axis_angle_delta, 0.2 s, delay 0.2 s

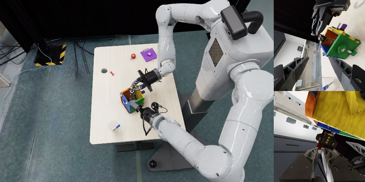R 409 -64 198, 88 47 0, -44 83 -34, 11. L 414 43 178, 61 -72 -34, -47 2 -88, 59. Camera 428 470 1071, -4 -50 -86, -100 9 0

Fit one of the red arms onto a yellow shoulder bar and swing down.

right position: 0.2 -0.3 0.1; rotation: 0.91 0.42 0.00 8.2; gripper: 0.0
left position: 0.0 0.0 0.0; gripper: 6.0
